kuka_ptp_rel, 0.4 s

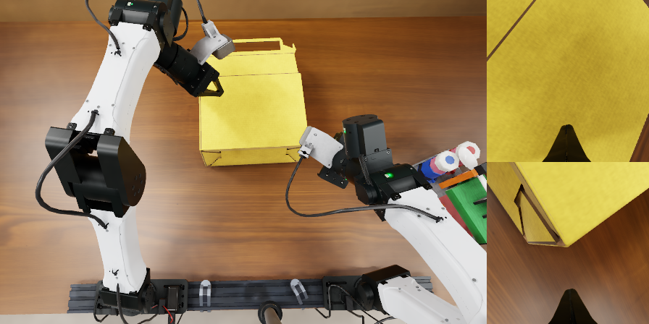R joints 14 72 41 -24 -1 -49, 302 -164 108, 53 16 -84, 78 -48 40, 0. L joints -9 129 123 -80 36 37, 424 75 175, -4 -59 -81, -75 -52 42, 0. Camera 61 29 791, 31 -1 -95, -2 -100 0

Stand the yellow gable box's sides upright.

R: PTP_REL {A1 -8.07, A2 9.73, A3 9.89, A4 -8.02, A5 -9.73, A6 5.21}
L: PTP_REL {A1 2.82, A2 0.60, A3 0.25, A4 -0.77, A5 2.02, A6 -13.00}
